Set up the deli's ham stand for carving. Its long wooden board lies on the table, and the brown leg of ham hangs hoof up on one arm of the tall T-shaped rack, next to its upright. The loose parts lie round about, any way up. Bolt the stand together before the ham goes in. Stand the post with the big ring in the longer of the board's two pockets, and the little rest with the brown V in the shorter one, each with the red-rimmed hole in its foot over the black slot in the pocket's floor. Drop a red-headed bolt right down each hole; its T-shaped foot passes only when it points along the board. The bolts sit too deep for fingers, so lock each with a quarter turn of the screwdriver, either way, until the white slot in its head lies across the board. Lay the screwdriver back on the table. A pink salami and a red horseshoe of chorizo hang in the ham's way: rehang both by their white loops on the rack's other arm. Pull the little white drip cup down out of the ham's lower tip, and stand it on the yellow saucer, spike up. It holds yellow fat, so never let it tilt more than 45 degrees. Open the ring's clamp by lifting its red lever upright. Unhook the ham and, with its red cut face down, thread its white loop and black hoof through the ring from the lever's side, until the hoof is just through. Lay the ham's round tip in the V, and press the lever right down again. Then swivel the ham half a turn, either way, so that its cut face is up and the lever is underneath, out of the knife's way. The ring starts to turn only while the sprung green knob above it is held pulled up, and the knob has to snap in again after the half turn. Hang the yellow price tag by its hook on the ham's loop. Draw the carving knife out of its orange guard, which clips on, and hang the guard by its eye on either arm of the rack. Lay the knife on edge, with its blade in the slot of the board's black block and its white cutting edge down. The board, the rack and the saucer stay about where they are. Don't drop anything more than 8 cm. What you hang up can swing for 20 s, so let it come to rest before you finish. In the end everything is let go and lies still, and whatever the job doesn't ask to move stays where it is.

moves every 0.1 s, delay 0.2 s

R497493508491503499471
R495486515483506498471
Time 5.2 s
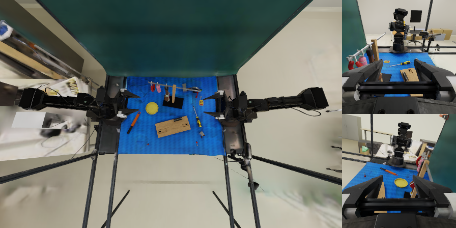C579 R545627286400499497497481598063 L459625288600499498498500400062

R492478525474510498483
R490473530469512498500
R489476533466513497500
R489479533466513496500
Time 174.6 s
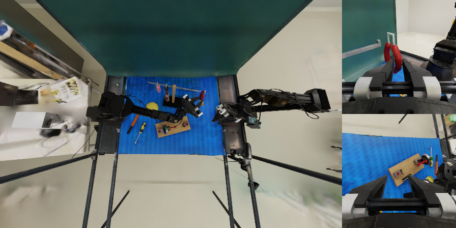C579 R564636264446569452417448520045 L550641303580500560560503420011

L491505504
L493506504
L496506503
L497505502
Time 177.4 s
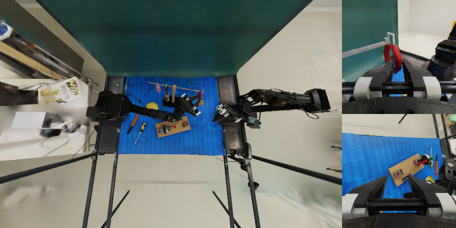C579 R564636264446569452417448520045 L547643304580500561561502420011

L495495501
L494494502
L492495502
L492494503
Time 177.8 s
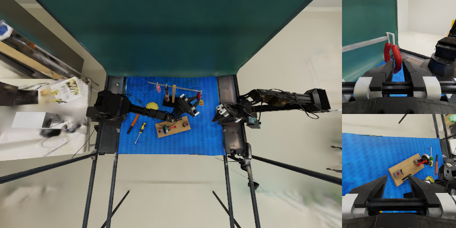C579 R564636264446569452417448520045 L545644304580500560560503420011

L494494503
L496494503
L497495503
L497494503
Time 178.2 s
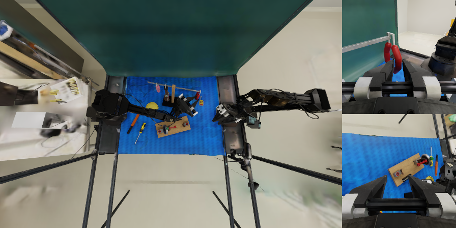C579 R564636264446569452417448520045 L544644304581500559559504419011

L498495503
L498494503
L498495502
L499495502
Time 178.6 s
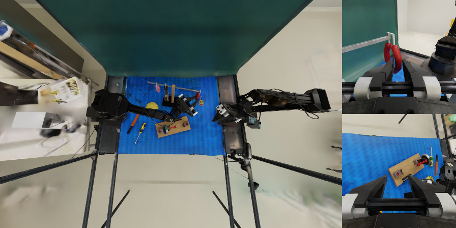C579 R564636264446569452417448520045 L543644304581500559559503420011

L499497502
L500499502
hold
hold
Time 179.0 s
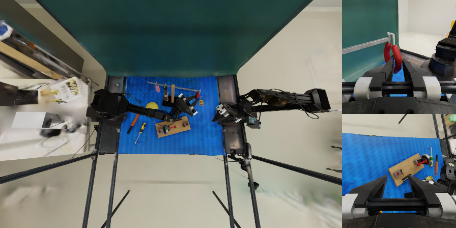C579 R564636264446569452417448520045 L543643305580500560560502420011

hold
hold
hold
hold
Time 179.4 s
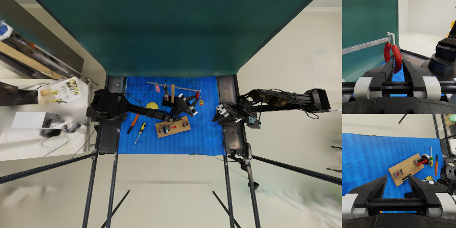C579 R564636264446569452417448520045 L543643305580500560560502420011

hold
hold
hold
hold
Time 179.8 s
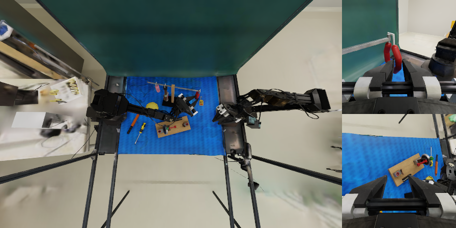C579 R564636264446569452417448520045 L543643305580500560560502420011

hold
hold
hold
hold
hold
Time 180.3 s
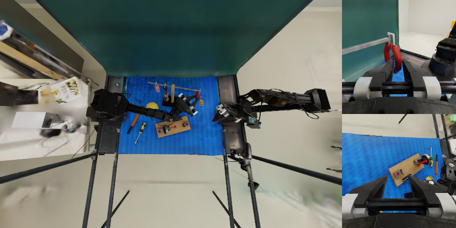C579 R564636264446569452417448520045 L543643305580500560560502420011

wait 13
L503500499
L506499499
L508501497
L510504494
L511510493
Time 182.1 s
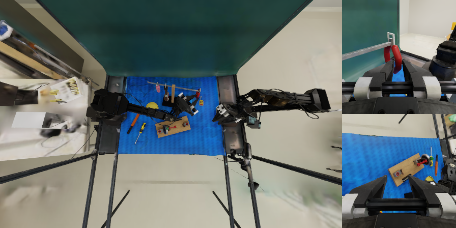C579 R564636264446569452417448520045 L544640306579498561561501421011

L512511492
L509512493
L506513493
L504512493
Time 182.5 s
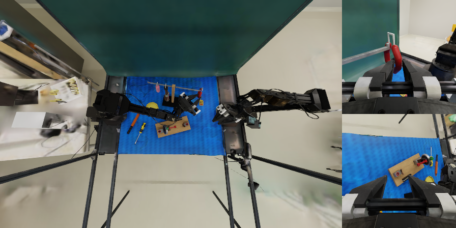C579 R564636264446569452417448520045 L546639306579498561561500421011

L504512493
L504511494
L504511493
L503509494
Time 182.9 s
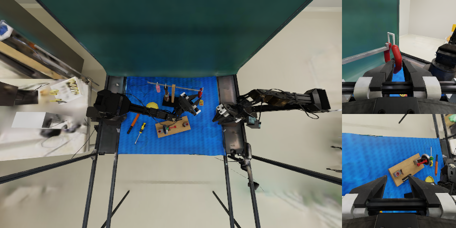C579 R564636264446569452417448520045 L547640306579498561561501421011

L502505494
L501503495
L500501496
L500501497
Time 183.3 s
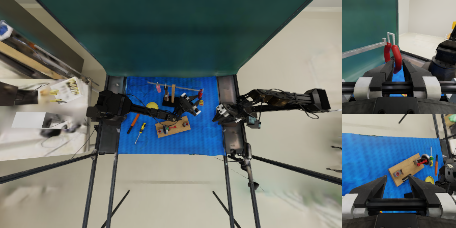C579 R564636264446569452417448520045 L547642306580499561561502421011

L500501497
L500501498
hold
hold
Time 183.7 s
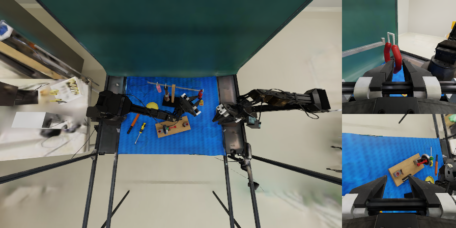C579 R564636264446569452417448520045 L547642305580499560560502420011

hold
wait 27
L498499501500498498490
L496500502500497498490
L497500502
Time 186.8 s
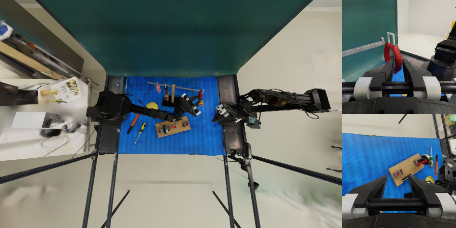C579 R564636264446569452417448520045 L547642305580499561561502421011

L499502500
L499502500
hold
hold
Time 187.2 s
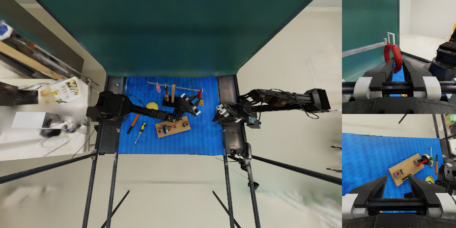C579 R564636264446569452417448520045 L546642305578498562562501422011

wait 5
L497500501
L494499501500502500490
L495498501
L494492501
L493488502
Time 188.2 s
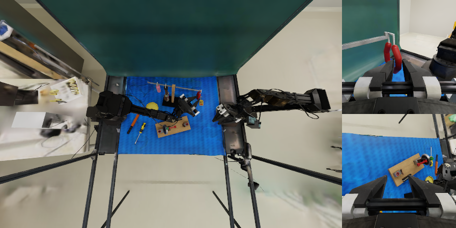C579 R564636264446569452417448520045 L545645305579500561561502421011

L492488503
L491489503
L493489503
L495489505
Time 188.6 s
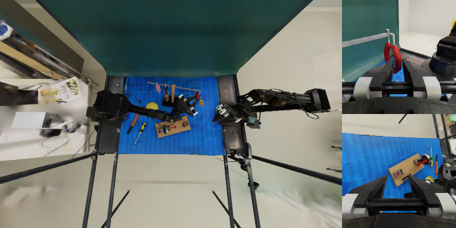C579 R564636264446569452417448520045 L543645304580500560560503420011

L497488505
L497489506
L497488505
L497488506499498498490
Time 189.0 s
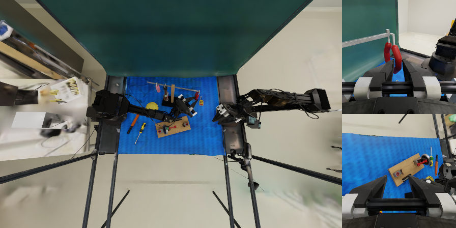C579 R564636264446569452417448520045 L543645304580500560560503420011

L498490505
L499492505
L500495504
L500496503
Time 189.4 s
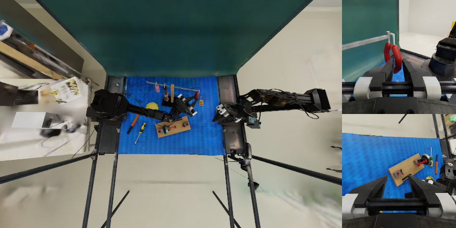C579 R564636264446569452417448520045 L542643305580499560560501420011

L500498503
L500498503
L500498503
L501498502
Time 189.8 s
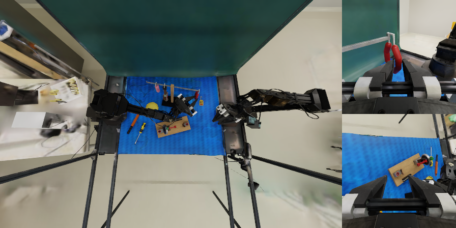C579 R564636264446569452417448520045 L542643305580499561561502420011

hold
hold
hold
hold
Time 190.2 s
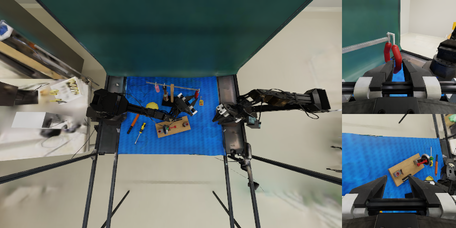C579 R564636264446569452417448520045 L542642306579499561561501421011

hold
hold
hold
L500502499
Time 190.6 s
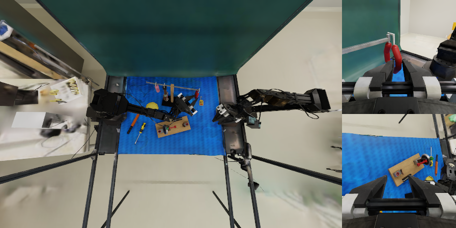C579 R564636264446569452417448520045 L542642306579499561561501421011

L500502497
L500502496
L500502496
L501501496
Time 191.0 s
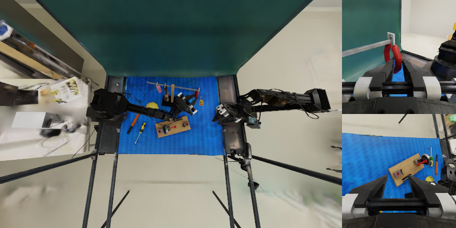C579 R564636264446569452417448520045 L542642307579499562562501421011

L500501496
L500502496
L500502497
L500501498
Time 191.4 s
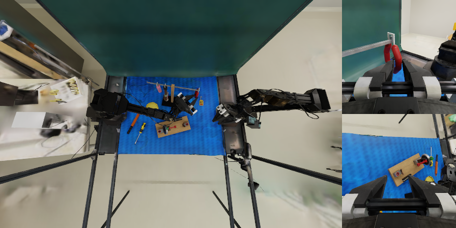C579 R564636264446569452417448520045 L542642307579499562562501421011

L500501498
hold
hold
hold
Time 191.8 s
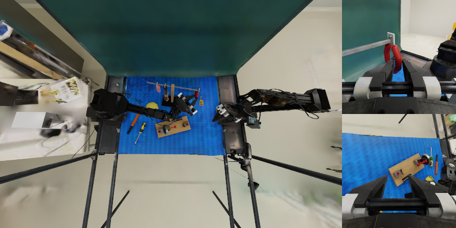C579 R564636264446569452417448520045 L542642306579499561561501421011

hold
hold
hold
hold
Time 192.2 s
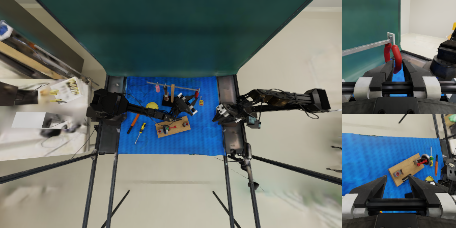C579 R564636264446569452417448520045 L542642306579499561561501421011

hold
hold
hold
hold
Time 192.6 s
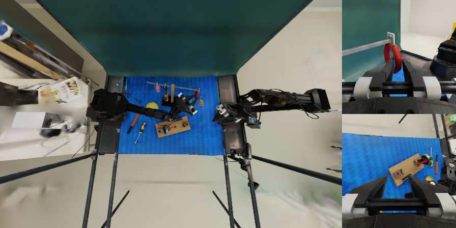C579 R564636264446569452417448520045 L542642306579499561561501421011

hold
hold
hold
hold
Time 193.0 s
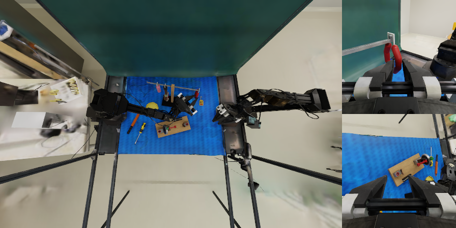C579 R564636264446569452417448520045 L542642306579499561561501421011

hold
hold
hold
hold
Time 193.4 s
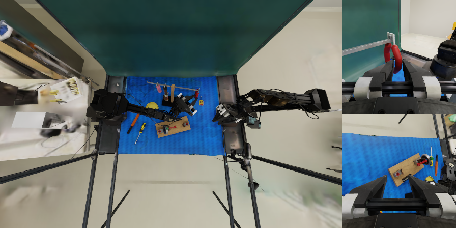C579 R564636264446569452417448520045 L542642306579499561561501421011

hold
L504500499
L507500499
L509500498
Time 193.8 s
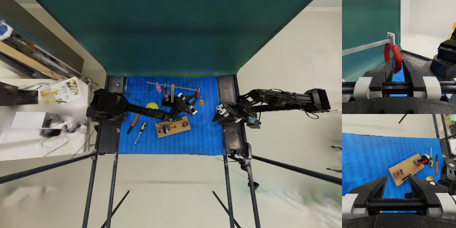C579 R564636264446569452417448520045 L542642306579499561561501421011

L510502498
L511504498
L512506497
L509506498
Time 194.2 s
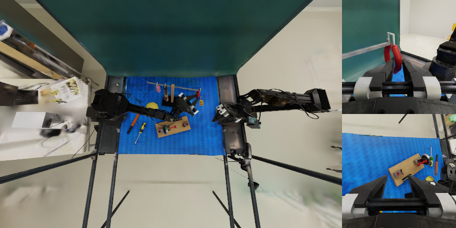C579 R564636264446569452417448520045 L544641306579498561561501421011

L506505499
L504504499
L503505500
L503505499
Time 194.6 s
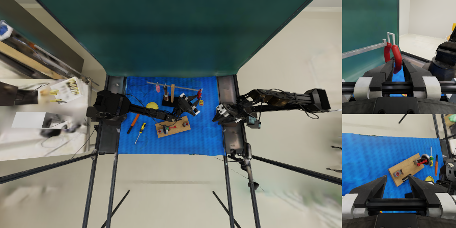C579 R564636264446569452417448520045 L546641305579498561561501421011

L503504499
L503504499
L502501499
hold
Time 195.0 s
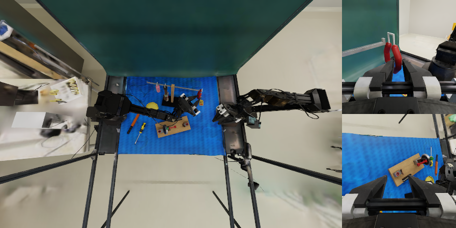C579 R564636264446569452417448520045 L546642305579499561561501421011

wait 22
L497500502
L495499502500499499490
L496499502
L496500501
